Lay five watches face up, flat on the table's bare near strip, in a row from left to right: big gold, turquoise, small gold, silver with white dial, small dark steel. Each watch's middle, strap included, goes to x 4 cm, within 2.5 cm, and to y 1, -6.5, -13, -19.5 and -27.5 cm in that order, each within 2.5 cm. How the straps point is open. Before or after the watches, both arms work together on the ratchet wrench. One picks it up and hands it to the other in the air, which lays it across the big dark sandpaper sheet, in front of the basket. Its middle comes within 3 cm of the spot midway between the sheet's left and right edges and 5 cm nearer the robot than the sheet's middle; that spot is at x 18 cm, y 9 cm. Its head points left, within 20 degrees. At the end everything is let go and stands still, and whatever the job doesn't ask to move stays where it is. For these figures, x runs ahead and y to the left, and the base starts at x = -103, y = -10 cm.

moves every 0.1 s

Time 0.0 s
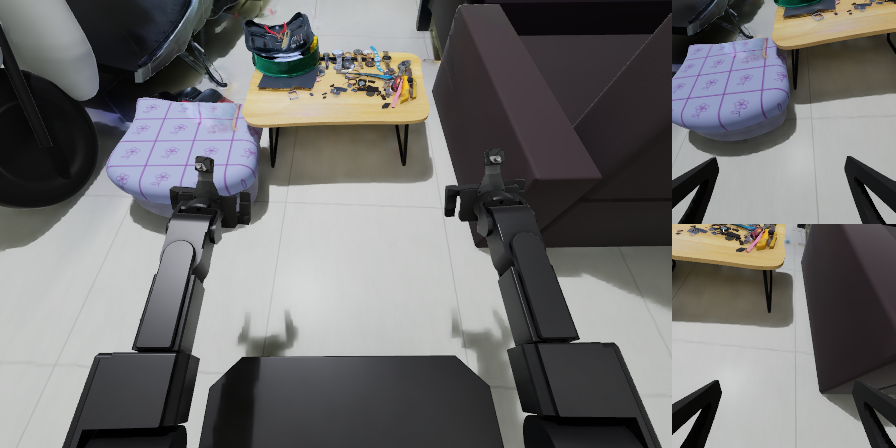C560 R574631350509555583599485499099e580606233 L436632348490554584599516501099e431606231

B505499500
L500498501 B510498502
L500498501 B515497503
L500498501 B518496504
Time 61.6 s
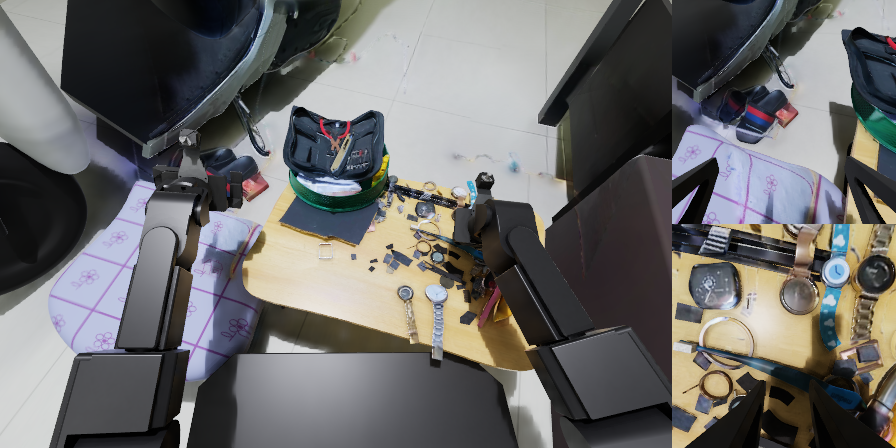C560 R568645328504594534599501486033e589601238 L434617347490554584599516502099e427605231

R531497530500505499500
R532496531500505499500e513488527
R533496532501505499500e513487528
R534496531500504498500
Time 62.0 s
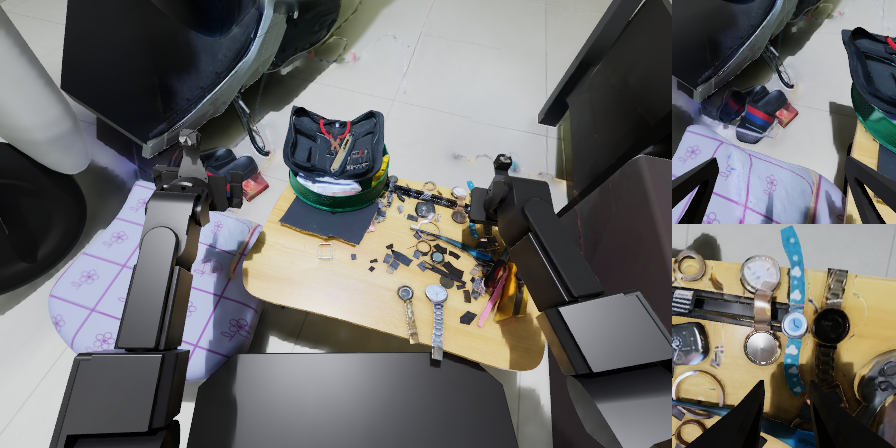C560 R578644340506594534598500480033e593597248 L434617347490554584599516502099e427605231

R530498529499505500500
R530498529500505499500
R529499526500505499500
R526500521500504500500
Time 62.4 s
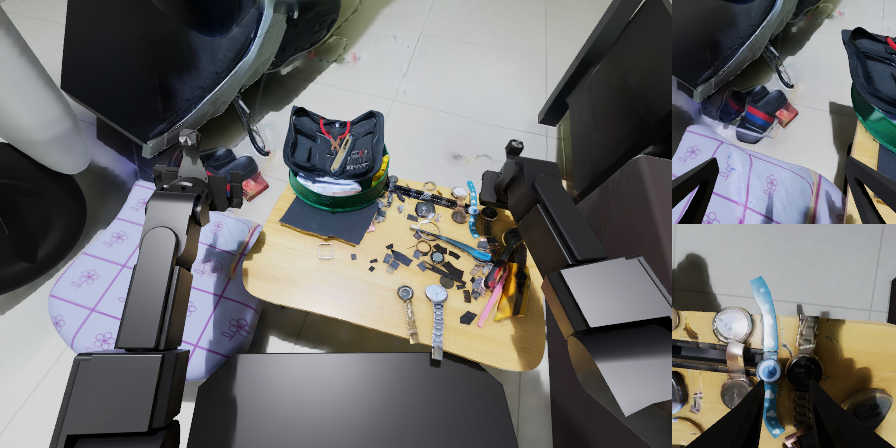C560 R587645350508594534597500476033e594593257 L434617347490554584599516502099e427605231

R521500517500503500500
R517499512500503499500
R511502508
R507504506
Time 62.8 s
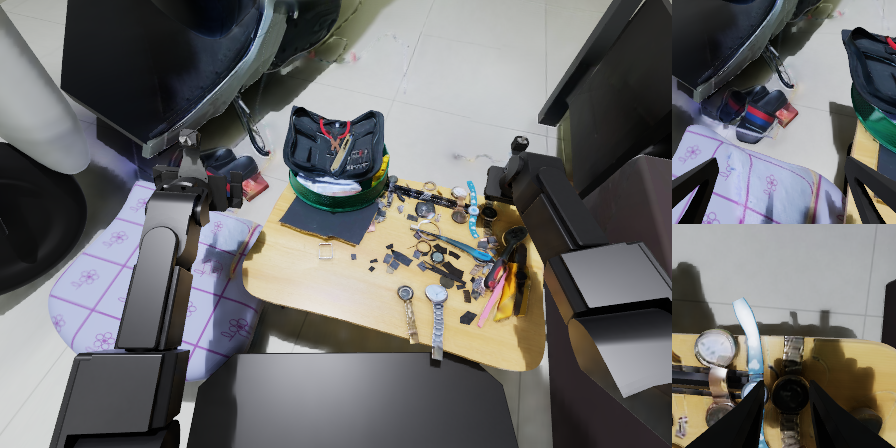C560 R591646353510594533596499474033e594591260 L434617347490554584599516502099e427605231

R505506504
R503505505
R503503506
R503502506
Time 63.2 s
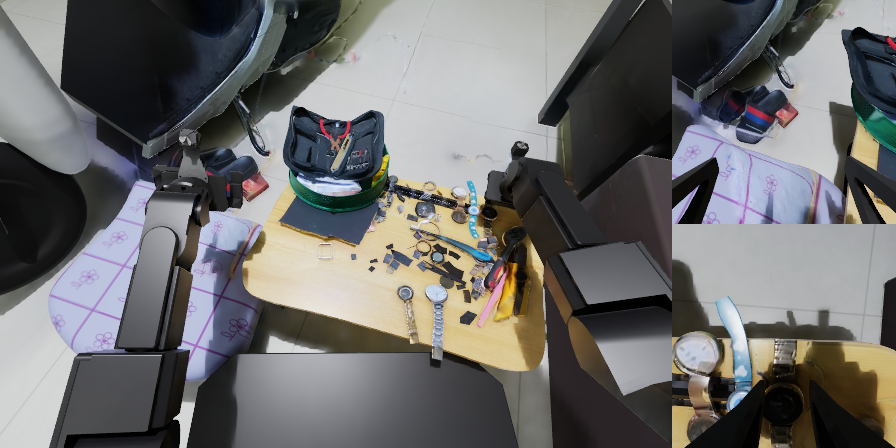C560 R593650353511594533596498473033e594591261 L434617347490554584599516502099e427605231

R502503506
R502501506
R500499505
R499496506
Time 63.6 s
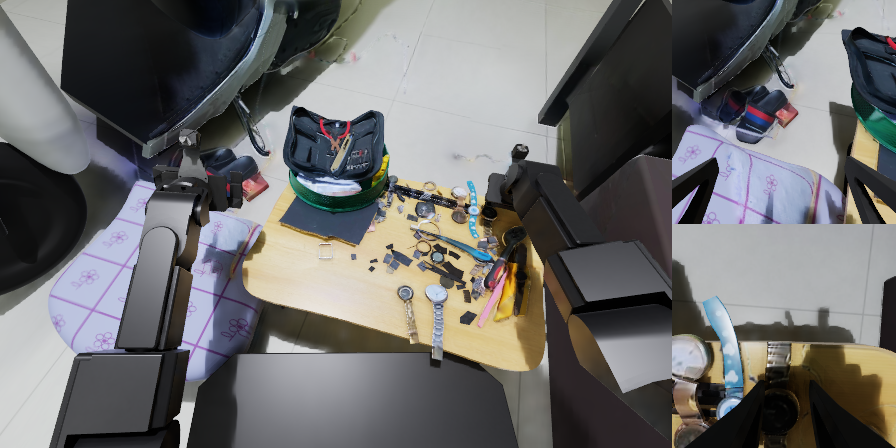C560 R594652353511594532596498473033e594591261 L434617347490554584599516502099e427605231

R498495506
R498495506
R498497505
R498499503
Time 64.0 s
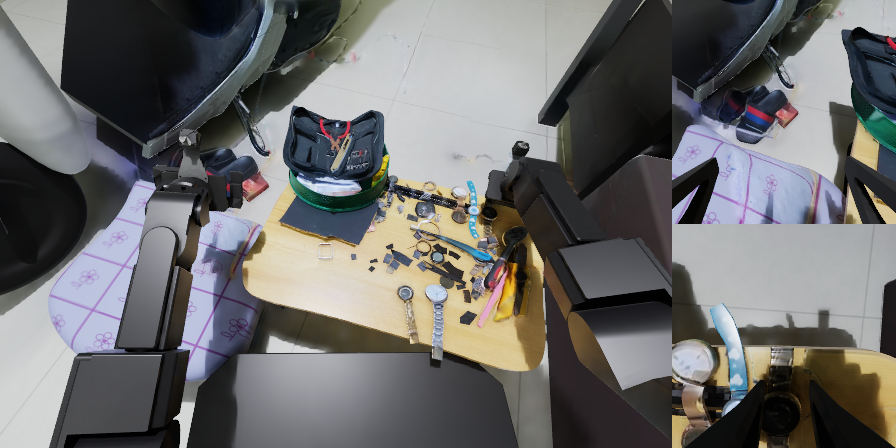C560 R594650354511594533596499473033e594591262 L434617347490554584599516502099e427605231

hold
hold
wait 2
R498503499
R495506499
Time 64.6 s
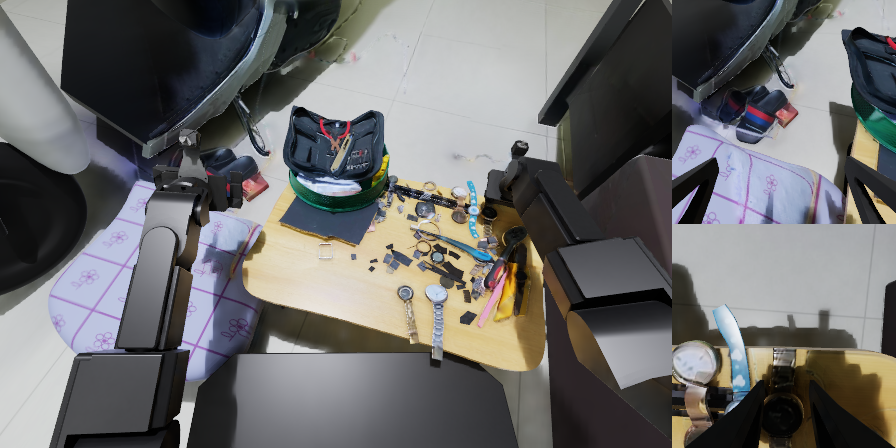C560 R593651355510594534596499473033e594591262 L434617347490554584599516502099e427605231

R496509498
R498511497
R501510497
R501510498
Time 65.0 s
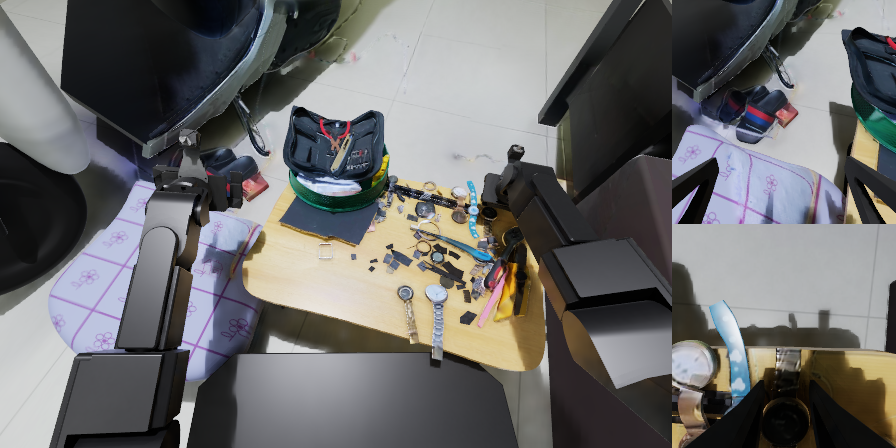C560 R593654354510594534596499473033e592591263 L434617347490554584599516502099e427605231

R499509499
R499508499
R499507499
R500505499
